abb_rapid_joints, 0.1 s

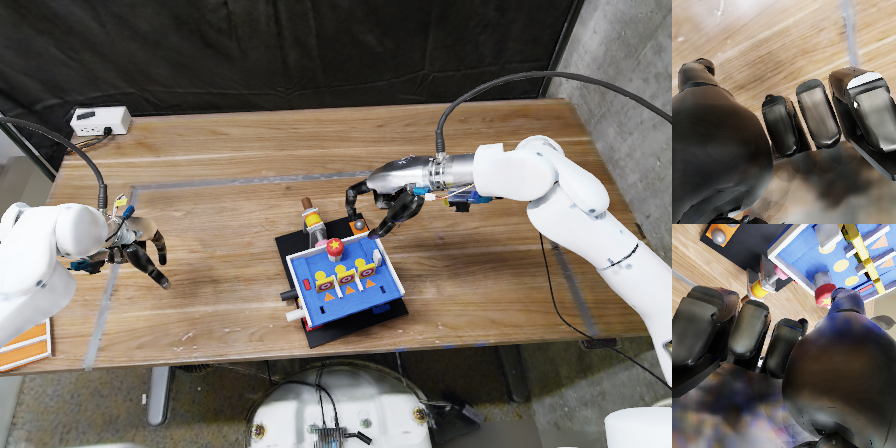R joints -38 -55 -16 -125 -7 1 49, 443 -54 248, -26 41 -87, -88 -48 4, 39, tips -20 -141 240, -20 -191 241, 3 -143 142, 23 -147 143, 40 -148 124. L joints 62 79 2 -130 14 34 -57, 433 331 152, -36 -7 -93, 87 34 -36, 65, tips -51 131 235, -51 206 234, -19 151 138, 1 153 133, 18 163 120. Camera 34 36 875, 55 -5 -83, -10 -100 0
T_ROB_R: MoveAbsJ [-37.8,-55.4,-16.3,-125.3,-6.9,0.6,49.4], vmax, fine, tool0;
T_ROB_R: g_MoveTo 39.1;
T_ROB_R: Set_thumb [-20.4,-141.5,239.9];
T_ROB_R: Set_index [-19.6,-191.4,241.4];
T_ROB_R: Set_middle [2.9,-143.3,141.8];
T_ROB_R: Set_ring [22.9,-146.8,142.8];
T_ROB_R: Set_little [39.9,-148.3,124.4];
T_ROB_L: MoveAbsJ [62.3,79.5,2.0,-130.2,13.5,34.3,-56.8], vmax, fine, tool0;
T_ROB_L: g_MoveTo 64.9;
T_ROB_L: Set_thumb [-51.1,130.5,234.5];
T_ROB_L: Set_index [-51.2,206.4,234.1];
T_ROB_L: Set_middle [-19.4,150.6,138.2];
T_ROB_L: Set_ring [1.2,152.5,133.1];
T_ROB_L: Set_little [17.9,163.5,120.4];

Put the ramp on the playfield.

T_ROB_R: MoveAbsJ [-38.2,-56.9,-15.8,-129.7,-9.1,-3.1,49.8], vmax, fine, tool0;
T_ROB_R: g_MoveTo 39.5;
T_ROB_R: Set_middle [2.8,-143.4,141.7];
T_ROB_R: Set_ring [22.9,-146.8,142.9];
T_ROB_L: MoveAbsJ [68.0,80.4,-2.4,-129.1,15.3,32.1,-56.1], vmax, fine, tool0;
T_ROB_L: g_MoveTo 67.8;
T_ROB_L: Set_thumb [-50.9,130.9,234.5];
T_ROB_L: Set_index [-50.9,205.8,234.1];
T_ROB_L: Set_middle [-19.3,150.6,138.4];
